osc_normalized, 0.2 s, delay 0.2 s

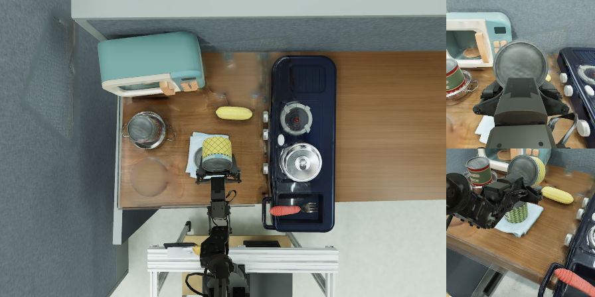R 312 14 106, 94 1 -35, 2 -100 0, 51. Camera 348 -10 748, -2 2 -100, -2 -100 -2

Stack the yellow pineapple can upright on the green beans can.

[-0.050, 0.026, 0.002, -0.006, 0.008, 0.016, -0.99]
